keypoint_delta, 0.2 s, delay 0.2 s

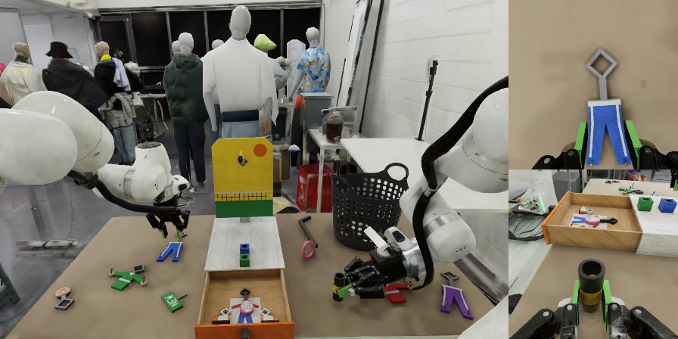R 210 562 649, -93 34 -14, -15 0 99, 27. L -287 553 913, 1 98 21, 100 1 -6, 42. Camera 611, -1 34 94, 100 2 0

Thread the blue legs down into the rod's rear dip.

R516473496494510582516520528 L500531505524500498476500501
